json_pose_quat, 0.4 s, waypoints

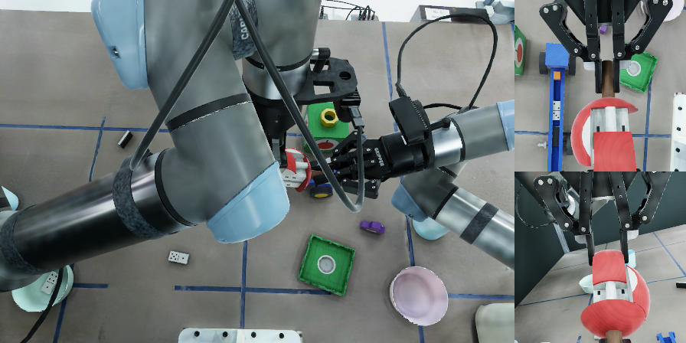R 396 -135 255, -19 93 -31, 96 10 -27, 16. L 398 -44 316, -18 -1 -98, -98 -9 18, 34. Camera 195 -22 807, 35 0 -94, 2 -100 1
{"right": {"position": [0.396, -0.135, 0.255], "rotation": [0.502, -0.598, -0.546, -0.303], "gripper": 0.016}, "left": {"position": [0.398, -0.044, 0.316], "rotation": [0.067, 0.736, -0.670, -0.063], "gripper": 0.034}}

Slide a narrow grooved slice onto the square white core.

{"right": {"rotation": [0.503, -0.598, -0.547, -0.303], "gripper": 0.000}, "left": {"position": [0.399, -0.046, 0.316], "gripper": 0.000}}
